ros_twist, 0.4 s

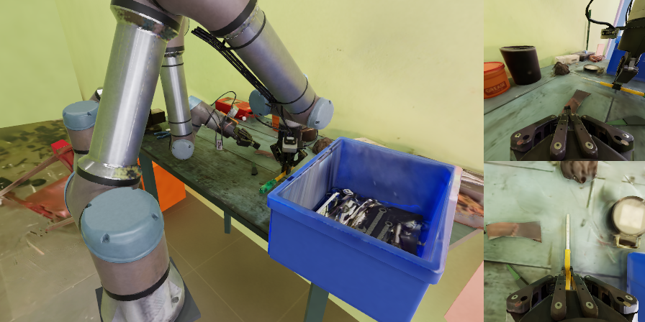R 541 -94 28, -1 -1 -100, 32 -95 0, 11. L 562 114 32, 67 -52 -53, -61 -79 0, 0. Camera -23 -685 503, 48 74 -48, 84 -54 1

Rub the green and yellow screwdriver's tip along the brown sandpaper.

right_twist: {linear: {x: -0.002, y: 0.001, z: -0.003}, angular: {x: 0.00, y: 0.00, z: 0.00}}
right_gripper: {position: 0.000}
left_twist: {linear: {x: 0.000, y: 0.000, z: 0.011}, angular: {x: 0.00, y: 0.00, z: 0.00}}
left_gripper: {position: 0.000}
